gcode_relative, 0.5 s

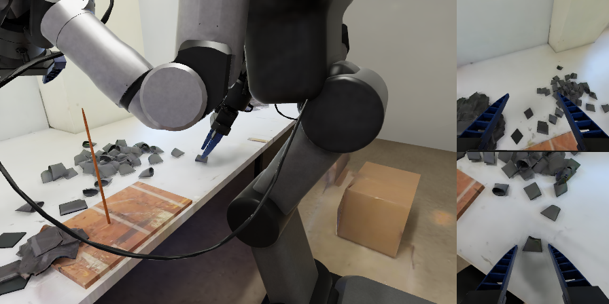R 230 -51 24, 43 28 -86, 55 -84 0, 65. L 441 311 264, 79 -23 -57, -30 -95 -3, 102. Camera -209 598 352, 44 -81 -39, -88 -48 0

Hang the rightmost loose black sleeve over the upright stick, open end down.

T1 G91 G1 X3.2 Y2.5 Z-8.5 A0.0 B0.0 C0.0 S64.1
